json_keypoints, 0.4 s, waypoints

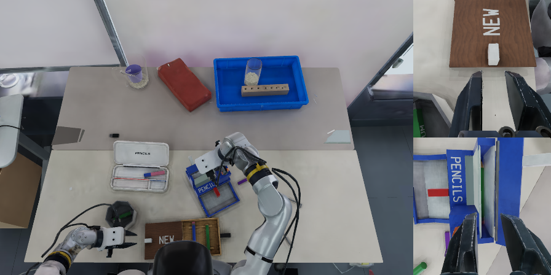R 341 -87 158, 1 33 -95, 90 40 14, 20. L 140 180 68, 0 -76 -65, -100 0 0, 20. Camera 36 -45 1039, 42 -3 -91, -7 -100 0
{"right": {"points": [339.9, -126.7, 271.1, 322.4, -95.6, 154.8, 358.6, -79.4, 160.6]}, "left": {"points": [140.6, 271.1, 145.5, 120.6, 179.9, 67.6, 160.4, 179.7, 67.8]}}

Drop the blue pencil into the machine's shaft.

{"right": {"points": [269.3, -137.2, 268.2, 236.3, -120.9, 152.2, 261.9, -90.2, 156.2]}, "left": {"points": [140.4, 272.1, 144.8, 120.7, 180.2, 67.6, 160.7, 180.1, 67.8]}}
